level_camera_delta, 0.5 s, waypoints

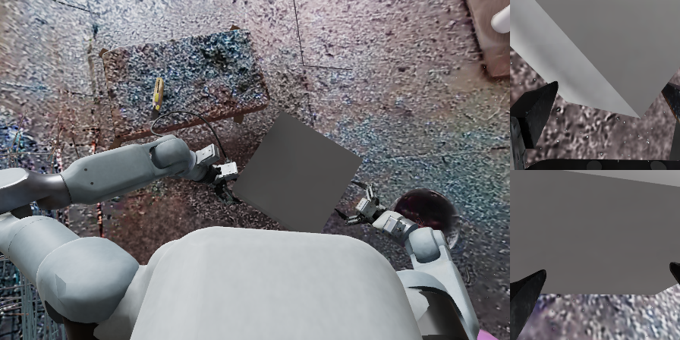R 287 1073 113, -56 64 53, 52 -23 82, 101. L -54 1052 122, 54 82 -21, 20 -37 -91, 85. Camera 1202, 0 98 18, 100 0 0

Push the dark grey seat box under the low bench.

R487499525498488497500 L507498481497493502501
